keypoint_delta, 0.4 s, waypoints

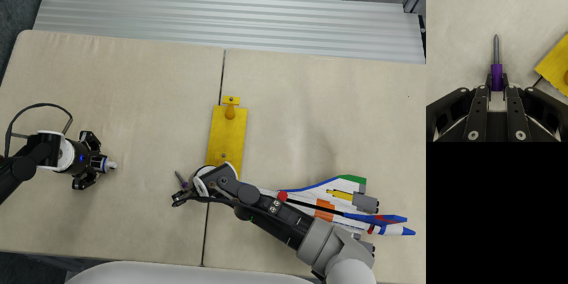R -54 942 276, -30 94 17, 83 17 54, 18. L -281 943 346, 25 94 22, -11 25 -96, 36. Camera 962, 0 92 40, 100 0 0

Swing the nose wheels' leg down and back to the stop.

R499500499515503509485497491 L498498501504491534496509464
